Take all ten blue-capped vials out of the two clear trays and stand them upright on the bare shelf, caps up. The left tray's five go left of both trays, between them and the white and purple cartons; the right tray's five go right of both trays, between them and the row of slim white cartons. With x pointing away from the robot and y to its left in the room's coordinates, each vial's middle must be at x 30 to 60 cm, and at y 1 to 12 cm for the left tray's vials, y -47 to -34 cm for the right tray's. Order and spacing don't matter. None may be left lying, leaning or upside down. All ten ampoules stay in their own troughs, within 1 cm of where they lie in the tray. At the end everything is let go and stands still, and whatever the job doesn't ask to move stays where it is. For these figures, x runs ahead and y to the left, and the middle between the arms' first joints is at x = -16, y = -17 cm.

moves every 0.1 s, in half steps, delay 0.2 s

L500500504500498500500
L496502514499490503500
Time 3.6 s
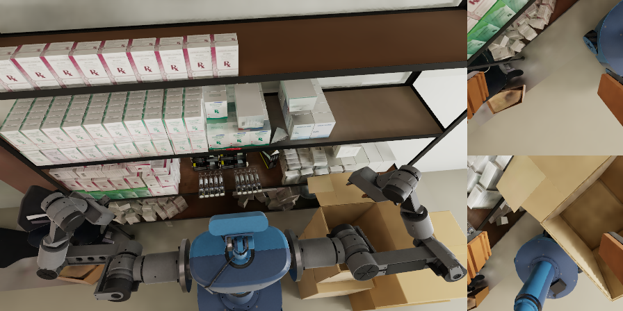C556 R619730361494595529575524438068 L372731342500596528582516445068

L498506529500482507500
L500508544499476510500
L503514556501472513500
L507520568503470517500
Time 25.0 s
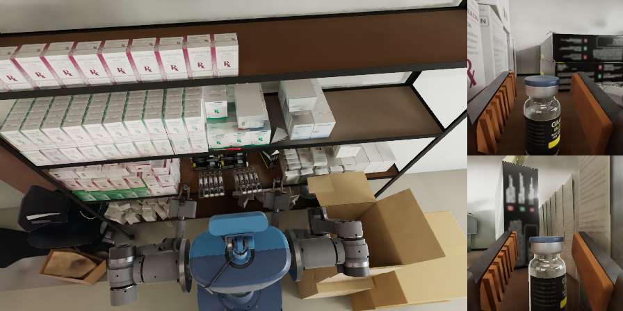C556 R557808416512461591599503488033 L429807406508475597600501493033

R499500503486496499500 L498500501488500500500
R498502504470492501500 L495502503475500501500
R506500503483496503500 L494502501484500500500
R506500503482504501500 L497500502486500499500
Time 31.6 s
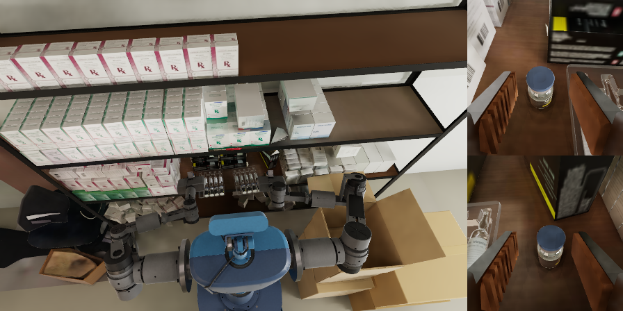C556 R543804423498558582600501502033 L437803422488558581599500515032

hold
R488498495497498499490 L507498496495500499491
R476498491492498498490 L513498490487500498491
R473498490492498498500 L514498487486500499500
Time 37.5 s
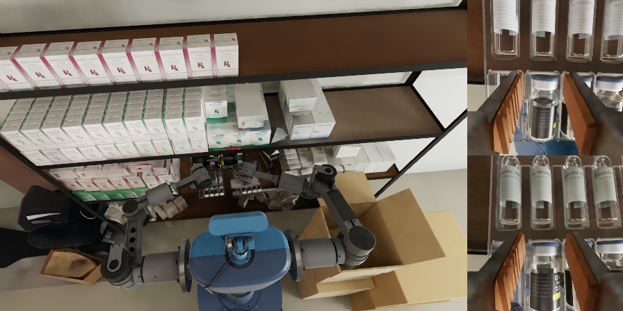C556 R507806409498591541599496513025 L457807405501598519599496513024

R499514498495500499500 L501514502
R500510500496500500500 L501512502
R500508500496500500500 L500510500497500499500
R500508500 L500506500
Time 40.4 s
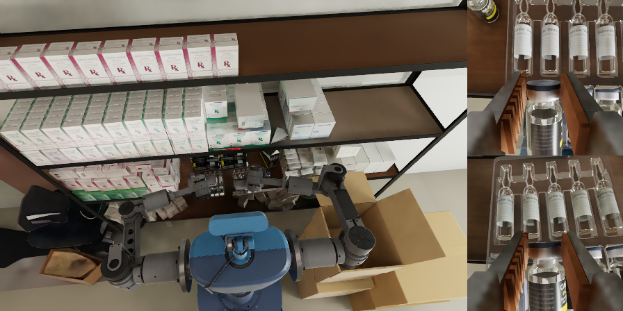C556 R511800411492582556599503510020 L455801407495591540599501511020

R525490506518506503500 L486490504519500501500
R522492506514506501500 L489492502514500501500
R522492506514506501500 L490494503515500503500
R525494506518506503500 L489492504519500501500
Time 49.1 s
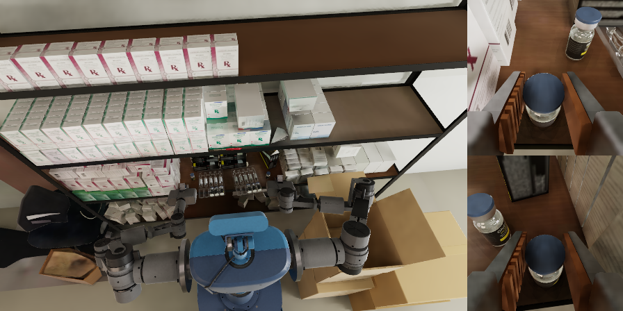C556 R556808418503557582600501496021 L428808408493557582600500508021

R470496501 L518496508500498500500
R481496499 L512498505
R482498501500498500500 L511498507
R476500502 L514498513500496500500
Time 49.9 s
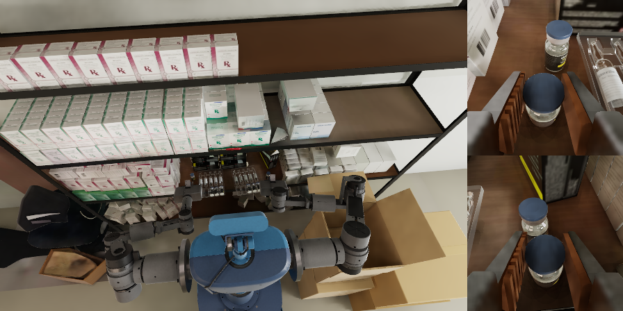C556 R545807418501557582600501498021 L435807412491557581599500511021

R482500506 L509500523
R489500504 L507500512500498500500
R493502504500498500500 L503504510
R497506506 L502506515500498500500
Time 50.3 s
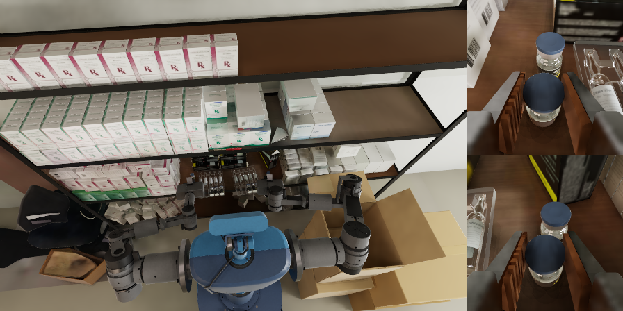C556 R542807420500557582600501499021 L436807417489557581599500513021

R499504505 L500504512
R498504501 L500502504
R500506500 L501504502
R500504500500498500514 L500504500500498500514
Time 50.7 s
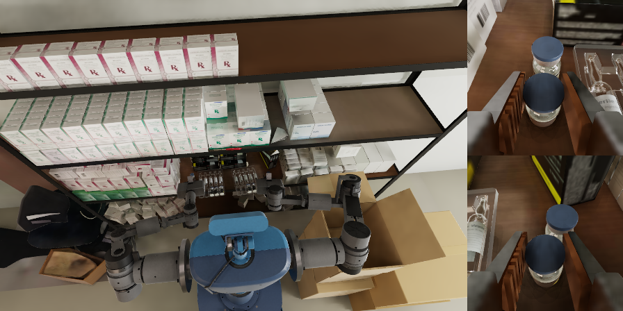C556 R541807421500557582600501500021 L436808419488557581599501515021

R500500500500498500507 L500502500499500498507
hold
hold
hold
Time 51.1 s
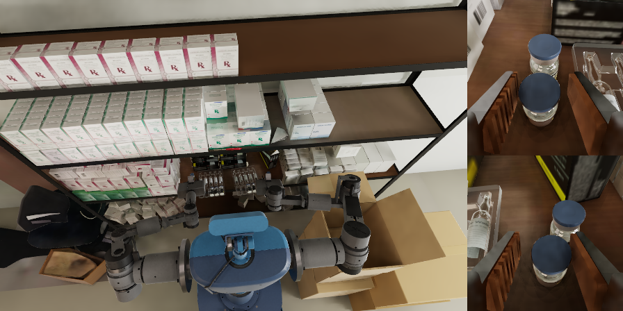C556 R540808421499558582600501501030 L437809419488558581599500515030

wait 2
R500492493 L502490492
R500482484 L503482485
R499484487 L502486487
R499486487500500500505 L501486486500500500504
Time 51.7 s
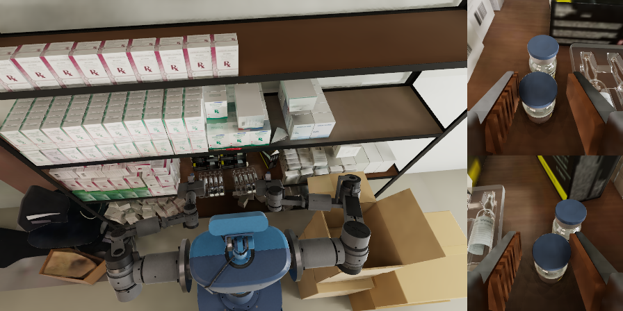C556 R540808420498558582600501502029 L437808418489558581599499514029

R502482483500500500505 L502482483
R501484486 L503484485
R500492493 L500492493
hold
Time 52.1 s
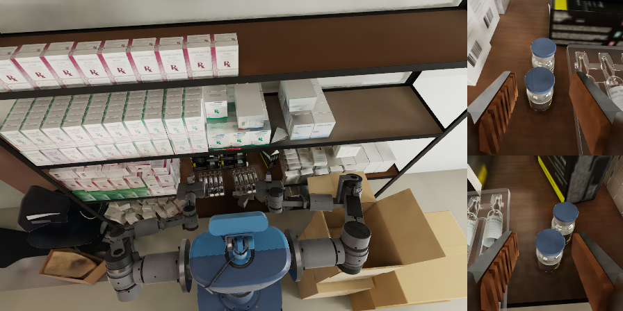C556 R540803416498557582600501502033 L438804415489558581599499515032

hold
hold
hold
R489500497495498499490 L512498497493500500491
R476498495489498497490 L524498493483500498491
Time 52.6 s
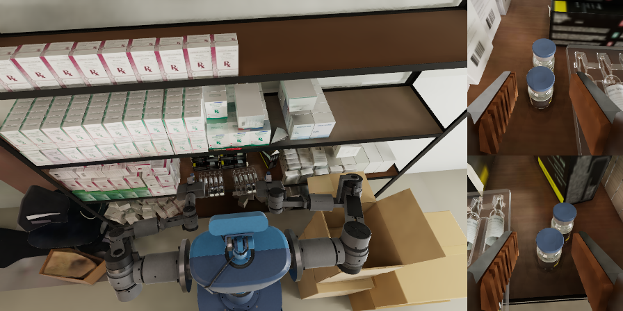C556 R540803415498557582600501502033 L438803414489558581599499515032

R472494496487498498500 L528496493480500498500
R484496496493498500500 L516498495489500497500
R484496496493498500500 L516498495489502497500
R476498495490496499500 L524498493483502498500
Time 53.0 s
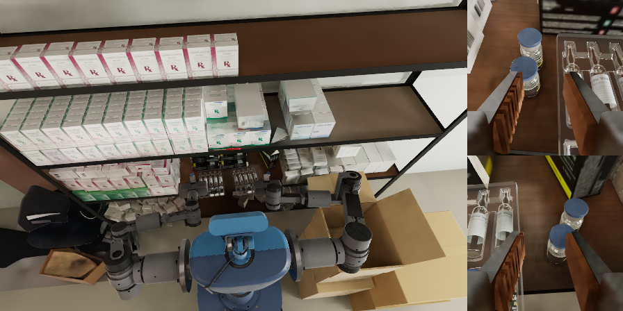C556 R537802415499563578600500502025 L442803413489566574599500515024

R474496495487496498500 L528496493482500497500
R485498497493498500500 L516498495489500497500
R482496497493498500500 L516498495490502499500
R475496494489498497500 L524496493483500498500
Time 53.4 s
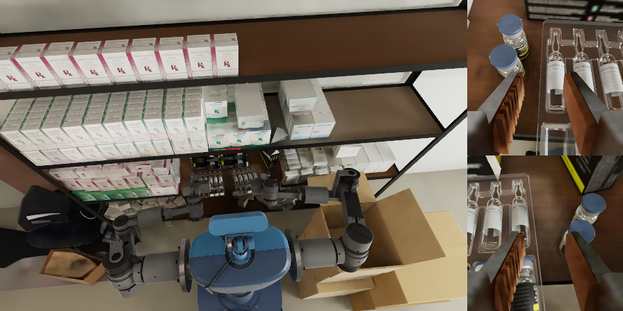C556 R533802414498569573600498504025 L446803411491574567599499514024

R473494493487498498500 L527494491480500498500
R484498496493498500500 L516498495489502497500
R485498497495498499500 L516498495489502497500
R476498495490496499500 L523498491482500497500
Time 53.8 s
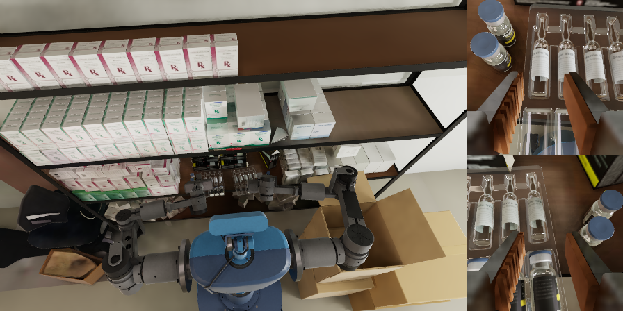C556 R528801413498574567600498506025 L451802410493582557599499514024

R471496494488496500500 L527496491482500497500
R484496496493498500500 L516498495490500499500
R486498496493498500500 L516498495489500497500
R481500495490498499500 L519498493485502497500
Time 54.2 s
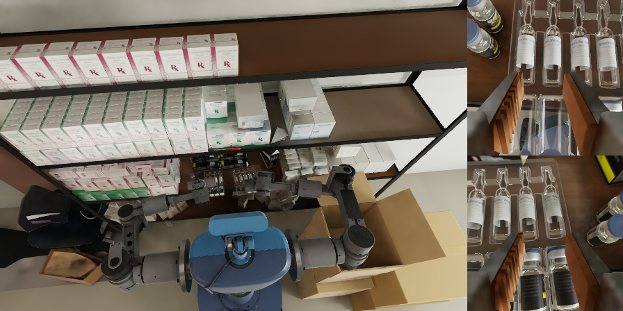C556 R524801412497578562600497508025 L454801408494588548599499513024

R478498494490498499500 L520496495485502497500
R479498496490498499500 L520498495486500496500
R482500497490498499500 L518502494488500495500
R484502496492498498500 L515504494487500498500
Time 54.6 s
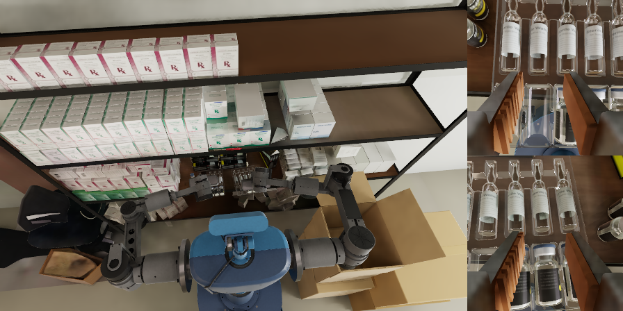C556 R520801411497583556599497510025 L458801407496592538599499513024

R486504496493498500500 L513504495487500498500
R486504496493498500500 L514504496489500497500
R489504497493498500500 L511504498492500498500
R489504497493498500500 L510502497492502498500
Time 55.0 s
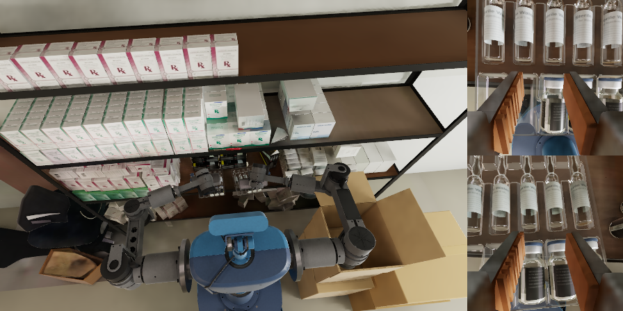C556 R517801410497586551599497512025 L461802406498596529599498513024

R492502498 L507502496495500499500
R495504499497500499500 L503504498497500499500
R498506501496500500500 L503506501497500499500
R500506500 L501508502497500499500
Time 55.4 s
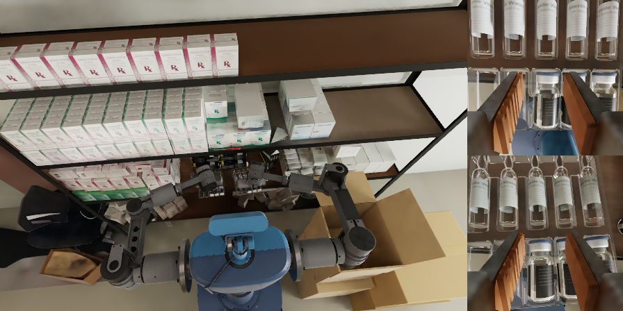C556 R515802410497588547599497513025 L463803406500597525599497512024

R500506500497500499500 L500508500
R497506499 L502506499497500499500
R497506499 L502504499
R500506500497500499500 L500504500
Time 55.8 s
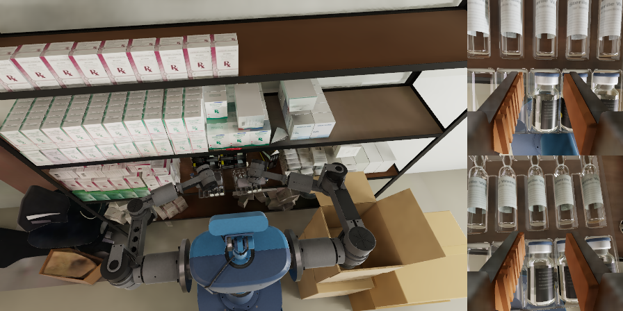C556 R515803410497589545599497513025 L463804406500597523599497512024

R500504500 L500504500497500499500
R497504499497500499500 L500504500
R497506499 L503504501
R499506498498500501500 L503504501497500499500
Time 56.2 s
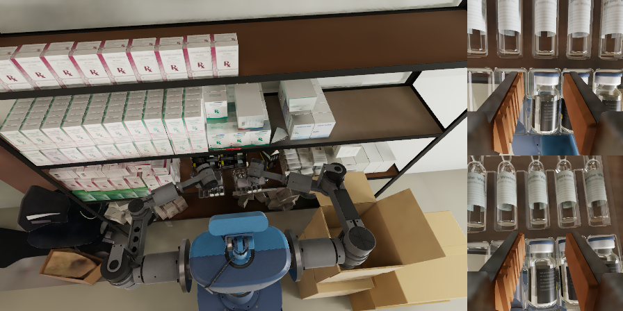C556 R515804410498590544599496513025 L463805406501598521599497512024

R500504500497498499500 L500506500
R498504501 L500506500
R497504499498500501500 L500504500
R499504498 L502504499497500499500
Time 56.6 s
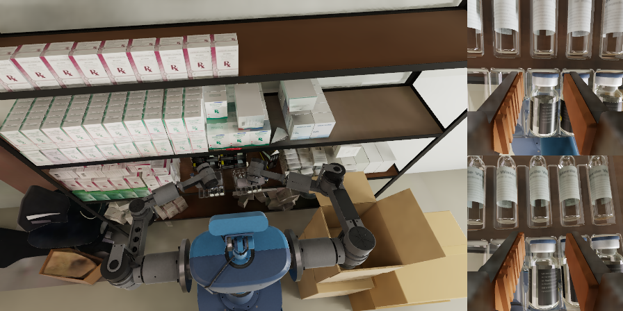C556 R515805410498591542599496514025 L464806406501598520599496512024

R500504500
hold
hold
hold
